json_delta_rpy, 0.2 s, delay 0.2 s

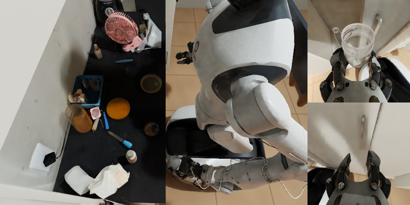R 126 -418 246, 98 14 -17, 14 -99 0, 49. L 170 272 261, 87 -34 -36, -35 -94 5, 62. Camera 259 476 1216, 2 -49 -87, -100 -3 0

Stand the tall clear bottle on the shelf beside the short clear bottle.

{"right": {"grip": 0.42}, "left": {"position": {"x": 45.1, "y": 15.9, "z": -17.9}, "rotation": {"roll": 0.3, "pitch": -0.2, "yaw": 4.6}, "grip": 0.35}}
